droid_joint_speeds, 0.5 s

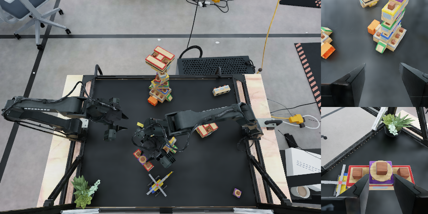R joints 11 121 118 -44 -21 -25, -160 80 220, -47 56 -69, 74 67 4, 31. L joints -1 53 47 -39 -1 -1, -4 180 190, -1 -70 -72, -100 1 0, 45. Camera -295 17 1010, 41 0 -91, 0 -100 0

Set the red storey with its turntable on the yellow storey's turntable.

[-0.07, -0.11, 0.03, -0.18, -0.12, -0.14, 1.00, 0.00, 0.00, 0.00, 0.00, 0.00, 0.00, 0.43]
